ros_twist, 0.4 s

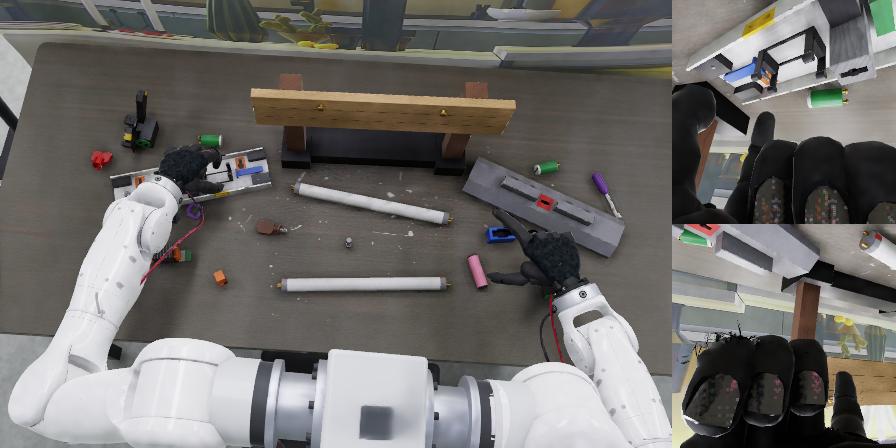R 344 -267 145, 25 67 -70, -93 -3 -36, 91, tips -53 -98 202, -43 -216 199, 2 -128 109, 15 -127 98, 24 -125 89. L 462 322 90, 7 -62 -78, 96 25 -11, 37, tips -20 137 193, -11 178 189, -18 123 105, -6 123 93, 0 126 80. Camera -41 48 1253, 34 1 -94, 7 -100 1

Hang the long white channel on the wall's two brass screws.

right_twist: {linear: {x: 0.000, y: 0.000, z: 0.000}, angular: {x: 0.00, y: 0.00, z: 0.00}}
right_gripper: {position: 0.091}
right_thumb: {thumb_x: 0.000, thumb_y: 0.000, thumb_z: 0.000}
right_index: {index_x: 0.000, index_y: 0.000, index_z: 0.000}
right_middle: {middle_x: 0.000, middle_y: 0.000, middle_z: 0.000}
right_ring: {ring_x: 0.000, ring_y: 0.000, ring_z: 0.000}
right_little: {little_x: 0.000, little_y: 0.000, little_z: 0.000}
left_twist: {linear: {x: 0.026, y: 0.086, z: 0.003}, angular: {x: 0.14, y: 0.11, z: -0.01}}
left_gripper: {position: 0.036}
left_thumb: {thumb_x: 0.000, thumb_y: 0.000, thumb_z: 0.000}
left_index: {index_x: 0.000, index_y: 0.000, index_z: 0.000}
left_middle: {middle_x: 0.000, middle_y: 0.000, middle_z: 0.000}
left_ring: {ring_x: 0.000, ring_y: 0.000, ring_z: 0.000}
left_little: {little_x: 0.000, little_y: 0.000, little_z: 0.000}
